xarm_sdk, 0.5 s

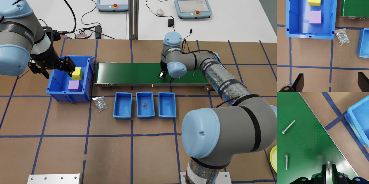R 641 -194 17, 0 0 -100, -82 57 0, 13. L 461 277 306, 1 -1 -100, 6 -100 1, 88. Camera 77 -17 915, 46 -3 -89, -1 -100 2
right.set_servo_cartesian([640.6, -194.5, 16.6, -179.9, 0.1, -124.8])
right.set_gripper_position(123)
left.set_servo_cartesian([461.2, 276.8, 305.9, 179.3, -0.7, 3.6])
left.set_gripper_position(850)

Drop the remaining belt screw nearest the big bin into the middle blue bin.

right.set_servo_cartesian([639.2, -194.5, 13.0, -180.0, 0.1, -124.0])
right.set_gripper_position(127)
